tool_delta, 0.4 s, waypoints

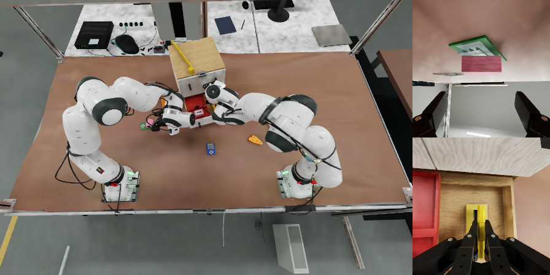R 44 1084 758, 7 88 46, 94 -21 26, 11. L -379 1118 627, -82 50 26, -30 0 -95, 88. Camera 1192, -2 91 41, 100 2 0

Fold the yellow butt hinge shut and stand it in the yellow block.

R497500503500500500489 L499501498501500500500
